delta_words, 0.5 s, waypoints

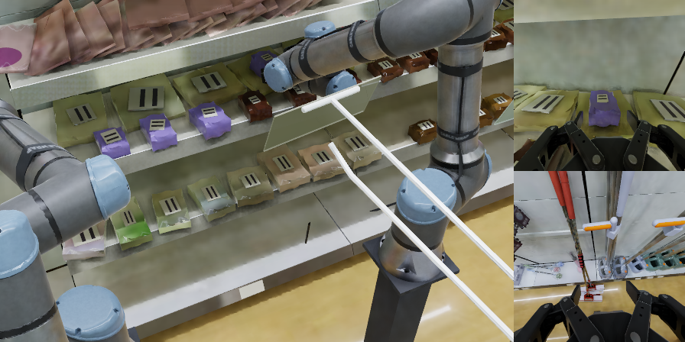R -202 752 278, 19 87 -45, -92 0 -39, 87. L 52 1016 1502, -50 34 80, 85 0 53, 88. Camera 1080, 0 69 73, 100 0 0

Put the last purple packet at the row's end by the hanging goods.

R open 1 L left 17 down 11 away 26 ccw 1 close 1
